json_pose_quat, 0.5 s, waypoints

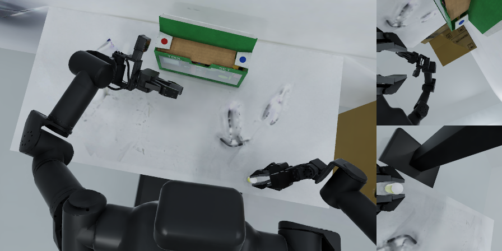R 154 -209 80, -28 65 -70, 91 41 1, 21. L 379 110 238, -22 -97 4, -48 14 86, 44. Camera 153 29 1191, 13 3 -99, 17 -98 0
{"right": {"position": [0.154, -0.209, 0.080], "rotation": [0.321, -0.502, -0.775, -0.213], "gripper": 0.021}, "left": {"position": [0.379, 0.110, 0.238], "rotation": [0.713, 0.645, -0.253, 0.109], "gripper": 0.044}}

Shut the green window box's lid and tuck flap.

{"right": {"position": [0.165, -0.194, 0.126], "rotation": [0.304, -0.453, -0.795, -0.265], "gripper": 0.000}, "left": {"position": [0.378, 0.110, 0.238], "rotation": [0.713, 0.646, -0.252, 0.109], "gripper": 0.045}}
